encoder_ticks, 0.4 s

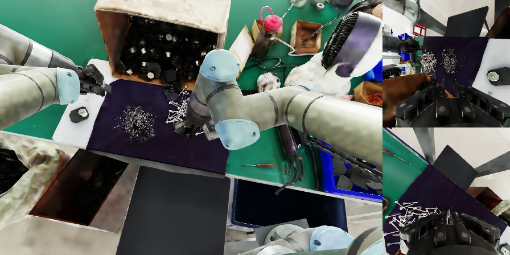R joints 97 -87 132 -135 -82 -8, 379 -90 61, -2 14 -99, -26 96 14, 8. L joints 79 -68 113 -141 -132 -9, 537 152 113, -5 -67 -74, 6 74 -67, 26. Camera 81 19 747, 42 -15 -90, -18 -98 8
3150,1063,3545,507,1110,1960,8,2946,1270,3331,441,544,1948,26

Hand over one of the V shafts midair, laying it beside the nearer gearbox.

3120,1039,3539,533,1179,1971,0,2946,1270,3331,441,544,1948,26
